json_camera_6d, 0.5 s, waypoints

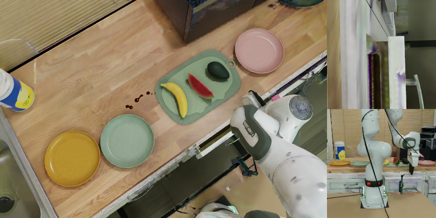R 334 49 1034, -8 15 99, 55 83 -8, 35. Camera 991, 0 -25 -97
{"arm": {"position": [0.334, 0.049, 1.034], "rotation": [0.834, -0.532, 0.146, 0.546, 0.834, -0.082], "gripper": 0.035}}

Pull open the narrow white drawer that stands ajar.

{"arm": {"position": [0.337, 0.063, 1.075], "rotation": [0.828, -0.540, 0.148, 0.553, 0.830, -0.067], "gripper": 0.034}}
